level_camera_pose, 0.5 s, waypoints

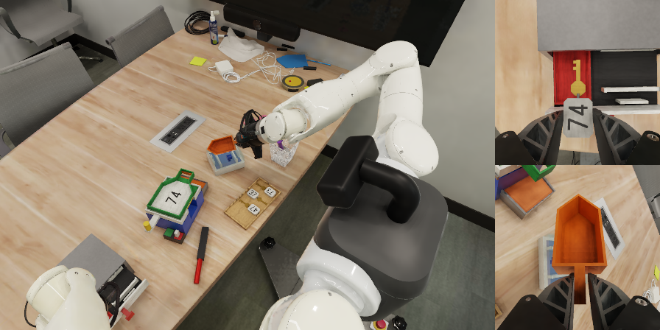R -21 759 715, -54 73 42, -25 -62 74, 10. L -355 815 177, -16 98 12, 57 0 82, 29. Camera 956, 1 78 63, 100 -1 0
R495690429446573542475438574010 L411704294484598512557500582029

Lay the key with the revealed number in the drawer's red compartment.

R493691415443574535490451586000 L409704293486599510556500583000
